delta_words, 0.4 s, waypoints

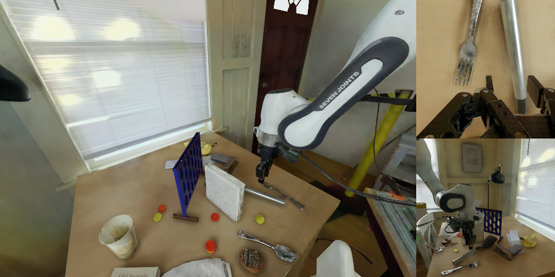R 198 445 470, -3 100 0, -63 -2 -78, 46. Camera 537, -3 47 88, 100 6 0

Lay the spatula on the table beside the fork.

R left 61 up 14 away 6 ccw 11 tipright 2 open 1
